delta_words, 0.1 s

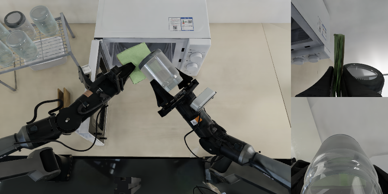R 44 500 263, -62 -31 72, 65 32 69, 74. L -55 508 297, 65 14 75, 27 -96 -6, 8. Camera 866, -2 93 38, 100 2 0

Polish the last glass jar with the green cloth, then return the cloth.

R left 2 up 1 near 5 tipnear 23 ccw 10 tipleft 25 close 41 L up 2 tipright 1 close 8
